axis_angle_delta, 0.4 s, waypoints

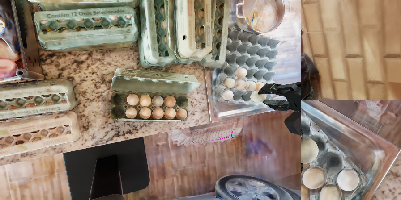R 210 -638 135, 0 1 -100, 86 51 0, 38. L 488 322 287, 92 -30 -25, -31 -95 -1, 95. Camera 307 -89 694, -7 -22 -97, -14 -96 23

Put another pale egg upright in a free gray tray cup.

right position: -0.7 -0.9 0.0; rotation: -0.31 0.08 -0.95 0.7; gripper: 3.0
